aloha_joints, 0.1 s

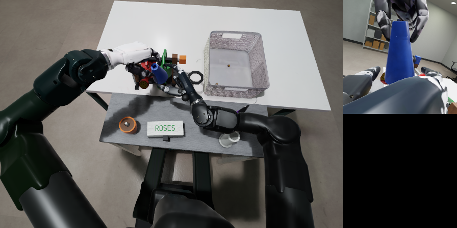R joints -79 -19 84 -1 63 7 -57, 500 142 249, 18 98 2, 93 -18 31, 70, tips -15 66 176, -16 151 183, -23 96 122, -42 99 120, -60 102 115. L joints -73 64 -51 -7 -15 13 -29, 487 159 299, 4 -51 -86, 85 -44 30, 33, tips -4 96 169, -6 147 179, 4 105 117, 24 109 118, 42 111 116. Camera 171 60 717, 36 6 -93, 13 -99 -1
[-1.275, 1.109, -0.888, -0.115, -0.270, 0.219, -0.500, 0.34, -0.004, 0.096, 0.169, -0.006, 0.147, 0.179, 0.004, 0.105, 0.117, 0.024, 0.109, 0.118, 0.042, 0.111, 0.116, -1.383, -0.326, 1.472, -0.015, 1.101, 0.115, -0.992, 0.72, -0.015, 0.066, 0.176, -0.016, 0.151, 0.183, -0.023, 0.096, 0.122, -0.042, 0.099, 0.120, -0.060, 0.102, 0.115]

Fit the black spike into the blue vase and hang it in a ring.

[-1.275, 1.109, -0.888, -0.115, -0.270, 0.219, -0.500, 0.00, -0.004, 0.096, 0.169, -0.006, 0.147, 0.179, 0.004, 0.105, 0.117, 0.024, 0.109, 0.118, 0.042, 0.111, 0.116, -1.390, -0.303, 1.470, 0.010, 1.105, 0.118, -0.985, 0.73, -0.015, 0.067, 0.175, -0.016, 0.150, 0.183, -0.023, 0.096, 0.122, -0.042, 0.099, 0.120, -0.060, 0.102, 0.115]
